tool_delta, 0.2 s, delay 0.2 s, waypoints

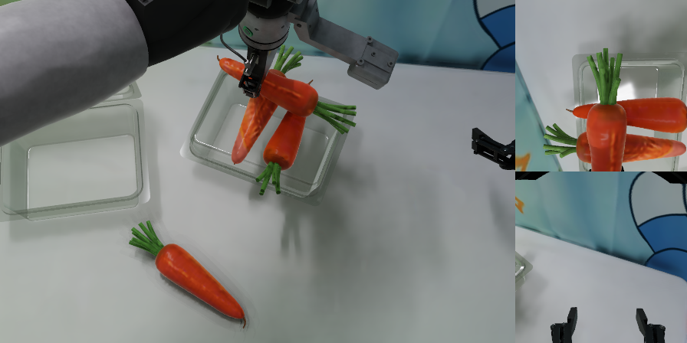R 328 692 353, -23 59 77, 96 4 26, 70. L 1 694 434, -5 99 14, -37 11 -92, 25. Camera 836, 0 92 39, 100 0 0

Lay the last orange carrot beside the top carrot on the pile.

L501503505499500500519
